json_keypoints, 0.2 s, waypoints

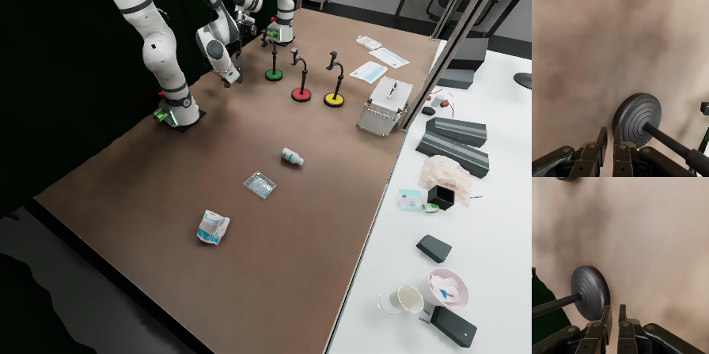R 48 -204 66, -32 54 -77, 38 -68 -63, 12. L -49 15 80, 17 -55 -82, 42 -71 57, 11. Camera 816 -1084 765, -29 49 -82, 85 52 1
{"right": {"points": [86.5, -269.6, 159.3, 41.6, -193.5, 76.5, 53.5, -214.9, 56.5]}, "left": {"points": [-70.0, 81.7, 178.1, -42.9, 4.5, 88.9, -56.0, 26.4, 71.4]}}

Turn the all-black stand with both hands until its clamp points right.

{"right": {"points": [88.0, -270.8, 159.6, 43.9, -195.3, 76.0, 55.5, -215.7, 56.9]}, "left": {"points": [-70.0, 80.9, 177.5, -42.7, 3.9, 88.3, -55.5, 25.2, 71.1]}}
